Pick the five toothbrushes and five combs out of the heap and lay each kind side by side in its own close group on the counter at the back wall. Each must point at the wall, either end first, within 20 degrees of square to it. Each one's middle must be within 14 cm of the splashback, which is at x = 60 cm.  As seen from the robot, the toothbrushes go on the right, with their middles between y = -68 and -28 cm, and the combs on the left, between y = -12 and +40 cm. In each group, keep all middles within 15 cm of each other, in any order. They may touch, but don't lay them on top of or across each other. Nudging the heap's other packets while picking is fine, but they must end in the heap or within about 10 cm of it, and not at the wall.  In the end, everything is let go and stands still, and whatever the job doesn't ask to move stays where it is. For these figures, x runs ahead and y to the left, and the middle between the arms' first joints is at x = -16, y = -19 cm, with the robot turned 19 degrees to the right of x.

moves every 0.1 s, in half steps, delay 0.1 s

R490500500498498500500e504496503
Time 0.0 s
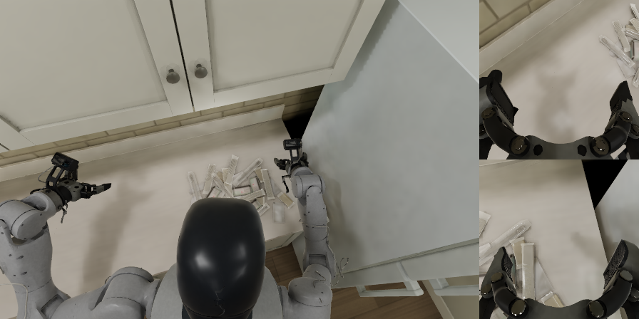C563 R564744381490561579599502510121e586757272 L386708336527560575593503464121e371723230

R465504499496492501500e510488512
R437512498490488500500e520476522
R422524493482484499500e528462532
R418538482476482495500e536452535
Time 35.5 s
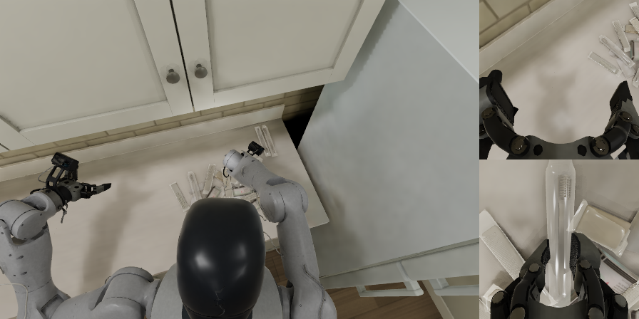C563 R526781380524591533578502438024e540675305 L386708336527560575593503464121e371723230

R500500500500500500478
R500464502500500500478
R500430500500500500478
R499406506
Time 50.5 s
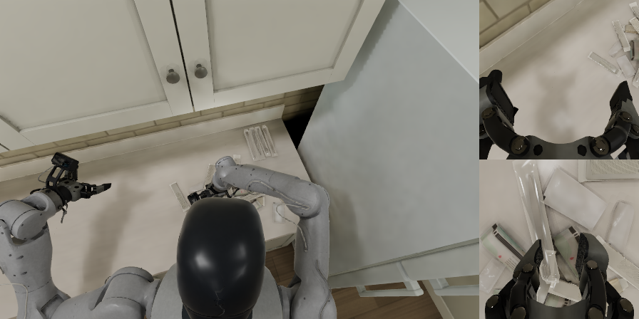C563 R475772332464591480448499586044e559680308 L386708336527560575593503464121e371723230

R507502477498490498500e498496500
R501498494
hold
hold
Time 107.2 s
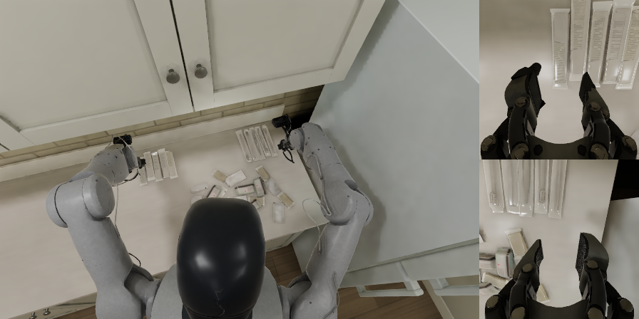C563 R561752399484591538594502535044e582669299 L390760367481592533594508532046e416645291

L453490440507490495500e487474463
L483494474e495488483
L497496495
hold
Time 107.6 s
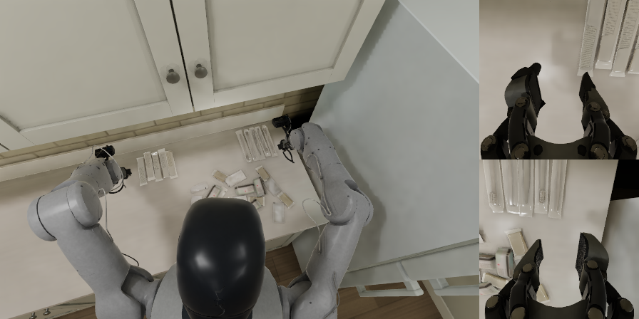C563 R561752399484591538594502535044e582669299 L384759360481592535593505537046e414641285

hold
L502496502
L502496502
hold
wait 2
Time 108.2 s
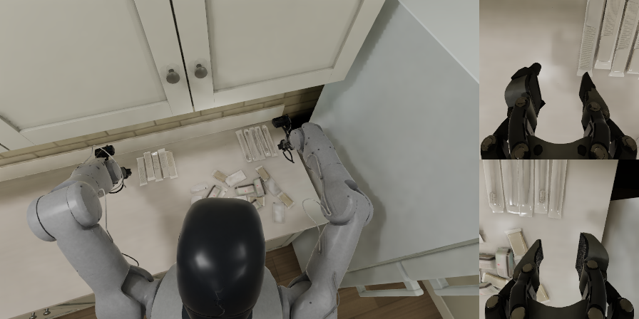C563 R561752399484591538594502535044e582669299 L384758360482592535593505537046e414641285

hold
hold
hold
hold
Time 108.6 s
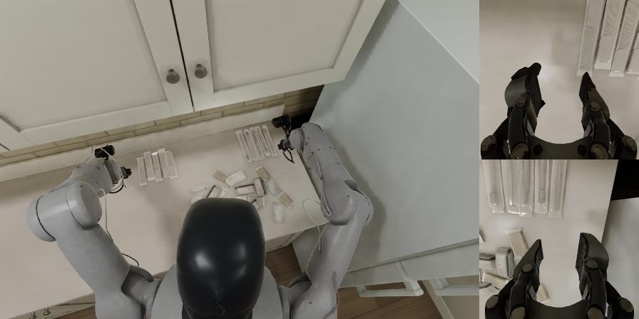C563 R561752399484591538594502535044e582669299 L384758360482592535593505537046e414641285

hold
hold
hold
hold
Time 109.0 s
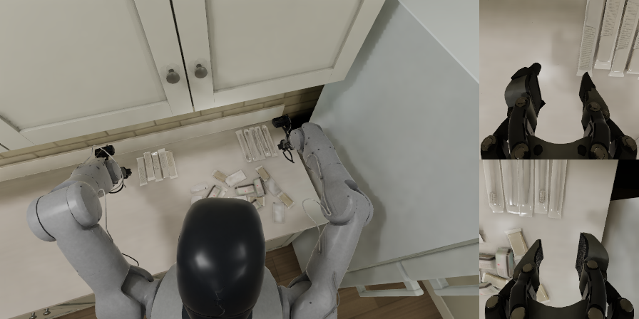C563 R561752399484591538594502535044e582669299 L384758360482592535593505536046e414641285

hold
hold
hold
hold
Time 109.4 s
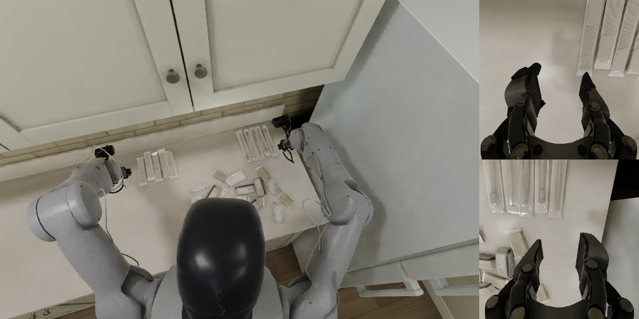C563 R561752399484591538594502535044e582669299 L384758360482592535593505537046e414641285

done
